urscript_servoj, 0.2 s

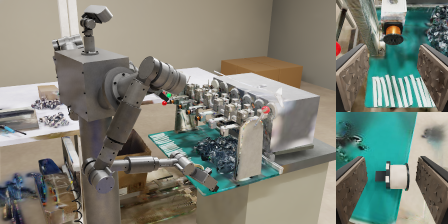R joints 63 -121 -89 -105 3 31 -8, 352 -292 24, 71 3 -71, 4 -100 0, 46. L joints 73 108 -77 -118 6 84 -20, 513 291 255, 69 -15 -71, -21 -98 1, 46. Camera -563 -1214 843, 55 76 -34, 81 -59 0
servoj([1.1023, -2.1137, -1.5616, -1.8398, 0.0537, 0.5434, -0.1449]) # right
rq_move(104) # right
servoj([1.2694, 1.8806, -1.3399, -2.0510, 0.1080, 1.4724, -0.3480]) # left
rq_move(104) # left

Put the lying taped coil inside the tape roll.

servoj([1.1125, -2.1128, -1.5587, -1.8290, 0.0519, 0.5430, -0.1450]) # right
rq_move(249) # right
rq_move(106) # left
